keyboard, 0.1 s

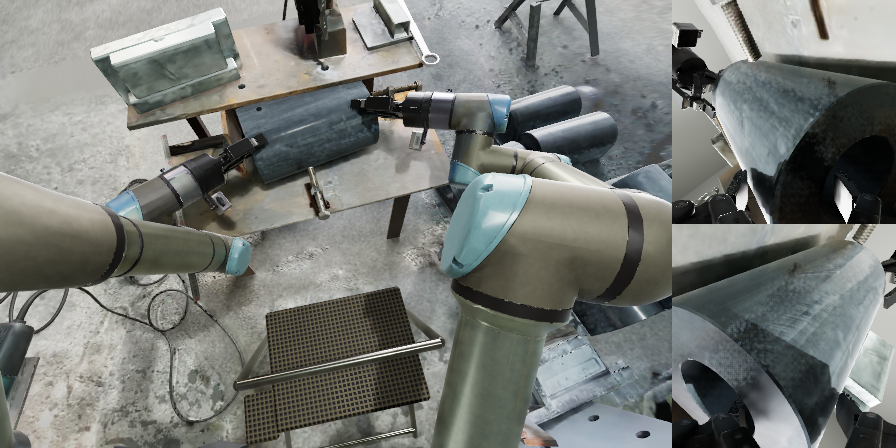R 20 601 611, -93 19 32, -34 -77 -53, 70. L -213 602 509, 65 25 72, -56 80 23, 70. Camera 730, -5 89 45, 100 5 0

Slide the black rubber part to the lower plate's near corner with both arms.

L> d1 w1
